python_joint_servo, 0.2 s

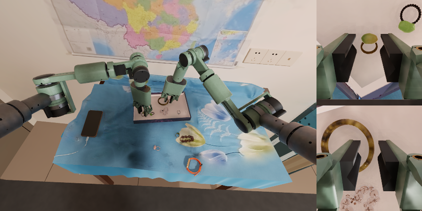R joints 154 -97 -105 -52 20 95 41, 665 -50 26, 20 12 -97, -9 -98 -15, 18. L joints 22 91 -23 -67 -63 91 -47, 574 86 23, 0 0 -100, -47 -88 0, 26. Torso joints 572. Base. Head 0 52. Camera 106 0 690, 61 1 -79, 4 -100 2
right.servo_j([2.685, -1.687, -1.835, -0.902, 0.357, 1.658, 0.723])
right.gripper.move(0.018)
left.servo_j([0.380, 1.581, -0.401, -1.170, -1.108, 1.581, -0.816])
left.gripper.move(0.026)
torso.move(0.572)
base.move(0.000, 0.000, 0.000)
head.move(0.000, 0.907)

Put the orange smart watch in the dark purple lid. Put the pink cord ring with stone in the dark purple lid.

right.gripper.move(0.019)
left.gripper.move(0.027)
head.move(0.000, 0.906)
